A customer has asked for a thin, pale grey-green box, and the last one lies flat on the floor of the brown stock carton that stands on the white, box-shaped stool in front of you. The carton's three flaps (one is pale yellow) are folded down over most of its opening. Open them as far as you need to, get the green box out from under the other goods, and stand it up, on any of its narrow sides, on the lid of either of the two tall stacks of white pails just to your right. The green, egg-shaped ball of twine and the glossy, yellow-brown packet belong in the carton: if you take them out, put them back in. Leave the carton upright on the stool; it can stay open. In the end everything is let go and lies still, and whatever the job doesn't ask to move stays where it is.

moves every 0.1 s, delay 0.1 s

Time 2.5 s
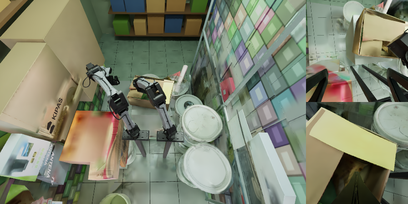C560 R503758418569570521531498405000 L421713415527587541596473493098

hold
hold
hold
R506515499
R511529498
R520539494
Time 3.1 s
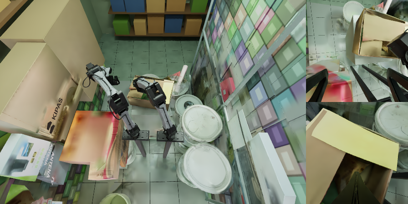C560 R503760419568570523531501405000 L421713415527587541596473493098

R526540490495499498500
R530535491494499497500
R532529492494499497500
R527517492494499497500
R523508491494499497500
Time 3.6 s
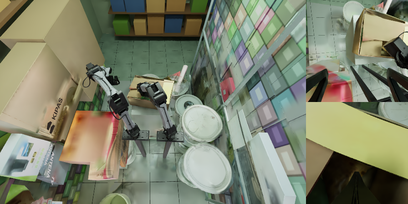C560 R509773418567570524531503405000 L421713415527587541596473493098

R517489493496498498500
R514473495497499499500
R516459495499498499500
R519450498502496500500
R531448495502493499500
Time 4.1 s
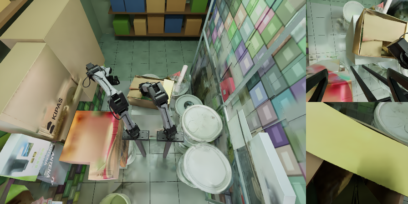C560 R513769415568570522533497406000 L421713415527587541596473493098

R542453491501491498500
R553464487499487496500
R559474484498484494500
R560489482495482493500
R558500480492481493500
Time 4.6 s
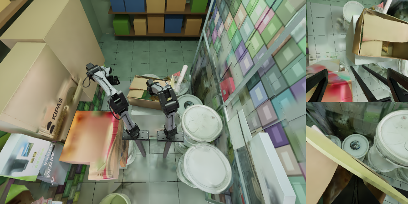C560 R528755414564568536543507410000 L421713415527587541596473493098

R527504484490481493500
R494504489489481494500
R458503499493478497500
R437503503497476499500
R432506507498476500500
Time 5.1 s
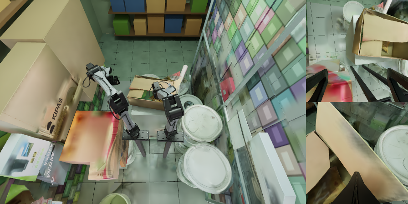C560 R531755411559566546563499422000 L421713415527587541596473493098

R434509511499477500500
R441514519501478500500
R446519524501478500500
R459527526499480498500
R467531527497480497500
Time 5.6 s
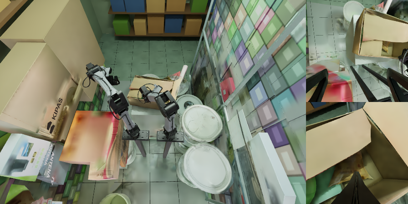C560 R505761418543564564583501444000 L420713415527587541596474494098

R480531525496483497500
R488529524495486497500
R495523521495489498500
R499519520496491499500
R501512516497493500500
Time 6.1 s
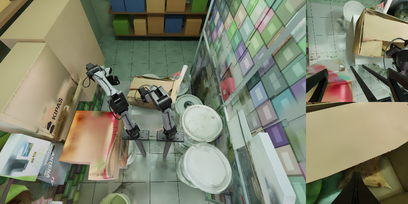C560 R497773428533564569591498458000 L420713415527587541596474494098

R500508512498494500500
R500504508499496501500
R500501506499497501500
R501500505
R501499505
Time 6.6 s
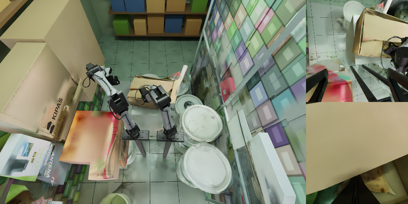C560 R497776430532565570592497461000 L420713415527587541596474494098

R501499504
R501500504
R501499504
R500499503
hold
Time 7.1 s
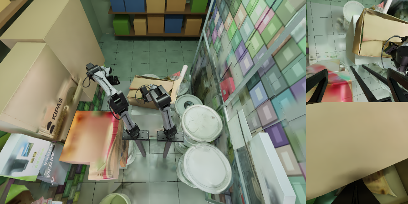C560 R498776431530565569593497462000 L420713415527587541596474494098

hold
hold
hold
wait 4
R500483501501499500500
R500467501501497500500
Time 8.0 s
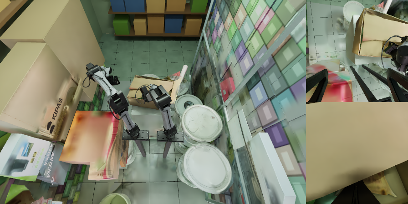C560 R498777431530566569593497463000 L420713415527587541596474494098

R500452504502495500500
R498440509505494502500
R499437517505492502500
R500436523505490502500
R501438533503488502500
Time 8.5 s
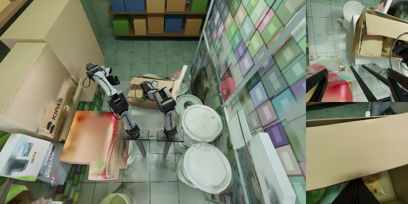C560 R499761433525566570595496469000 L420713415527587541596474494098

R502443537500485501500
R501454544498485503500
R500463549498485506500
R498483557496489512500
R498505561493492517500
